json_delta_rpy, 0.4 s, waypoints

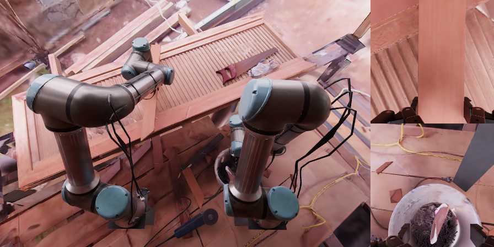R 281 -271 361, -28 -25 -93, -67 74 0, 88. L 631 239 556, 0 -1 -100, -2 100 -1, 63. Camera -109 33 1491, 48 2 -88, 0 -100 -2

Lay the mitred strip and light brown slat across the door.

{"right": {"position": {"x": 0.2, "y": 0.0, "z": 0.0}, "rotation": {"roll": -0.1, "pitch": 0.0, "yaw": -0.1}}, "left": {"position": {"x": 76.4, "y": 28.5, "z": -19.2}, "rotation": {"roll": 0.2, "pitch": 0.0, "yaw": 24.3}, "grip": 0.27}}
